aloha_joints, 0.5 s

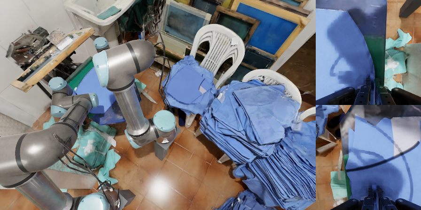R joints 64 -68 113 -136 -90 -27, 539 -366 17, 0 0 -100, -2 100 0, 9. L joints 48 -64 106 -133 -90 -50, 515 -46 20, 0 -1 -100, -13 99 -1, 9. Camera -167 22 1081, 26 -33 -91, -79 -61 0
[0.832, -1.108, 1.851, -2.320, -1.579, -0.871, 0.10, 1.123, -1.186, 1.980, -2.368, -1.576, -0.467, 0.10]

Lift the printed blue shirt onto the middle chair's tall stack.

[0.831, -1.110, 1.852, -2.316, -1.579, -0.872, 0.00, 1.123, -1.184, 1.975, -2.358, -1.576, -0.467, 0.00]
